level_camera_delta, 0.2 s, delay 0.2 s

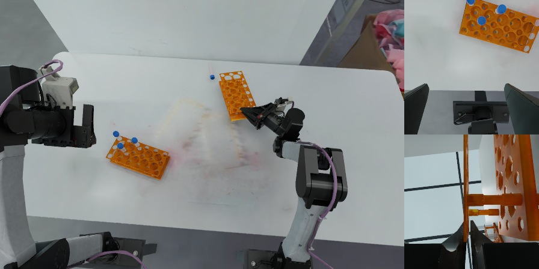R 167 733 462, -67 9 74, 2 99 -10, 4. L -325 532 248, 1 88 48, 100 3 -8, 87. Camera 854, 1 90 44, 100 -1 0

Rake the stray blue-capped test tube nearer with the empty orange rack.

R500493501503499501496 L500500500
